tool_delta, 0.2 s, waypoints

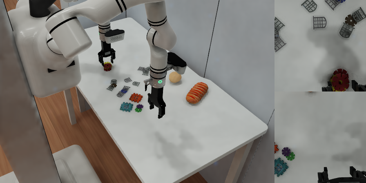R 75 787 797, 1 100 0, 52 0 -86, 54. L -156 870 1245, 0 100 -1, -87 0 -50, 49. Camera 909, 0 65 76, 100 0 0

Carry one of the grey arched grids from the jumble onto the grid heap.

R500500500500500500501 L533504474500500518506
